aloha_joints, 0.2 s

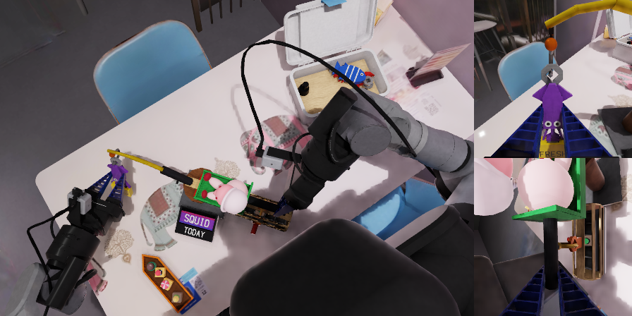R joints -9 -54 6 -135 -94 86 -74, 188 -110 207, -10 68 -72, 47 -61 -64, 18. L joints -36 66 -61 -84 14 -26 43, 474 157 154, 58 -76 -28, -79 -61 2, 26. Camera 174 7 1014, 20 -13 -97, -55 -83 0
[-0.629, 1.151, -1.056, -1.465, 0.236, -0.450, 0.759, 0.25, -0.160, -0.947, 0.099, -2.354, -1.644, 1.504, -1.292, 0.18]

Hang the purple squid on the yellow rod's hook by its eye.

[-0.575, 0.983, -0.987, -1.241, 0.255, -0.662, 0.863, 0.12, -0.160, -0.947, 0.099, -2.354, -1.642, 1.504, -1.291, 0.05]
